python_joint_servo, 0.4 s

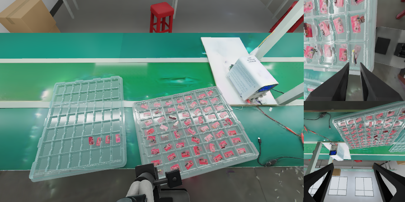R joints 50 78 112 -142 17 -67 -87, 280 -248 354, 58 -2 -81, 1 100 -2, 89. L joints -28 52 -68 -132 5 62 -18, 320 54 61, 22 -26 -94, -97 -19 -17, 23. Camera 333 64 615, 49 -1 -87, 0 -100 1
right.servo_j([0.873, 1.355, 1.963, -2.483, 0.294, -1.162, -1.525])
right.gripper.move(0.089)
left.servo_j([-0.489, 0.903, -1.187, -2.301, 0.087, 1.076, -0.311])
left.gripper.move(0.023)

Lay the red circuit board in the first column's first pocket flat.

left.servo_j([-0.484, 0.897, -1.186, -2.297, 0.078, 1.072, -0.307])
left.gripper.move(0.024)
